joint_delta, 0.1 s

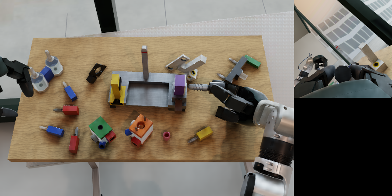R joints -37 -15 -25 15 11 79 24, 361 -124 165, 42 85 33, 70 -7 -71, 24, tips -26 62 123, -24 93 120, -53 37 50. L joints -34 64 7 19 5 -4 -67, 281 262 248, -34 -58 -74, 92 -37 -13, 40, tips 20 56 120, 22 103 118, 49 35 46. Camera 1 3 803, 46 3 -89, 1 -100 -3

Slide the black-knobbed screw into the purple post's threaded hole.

R500503501500498500497476t500500500i500500500 L500500500500500500500506t500501500i500500500
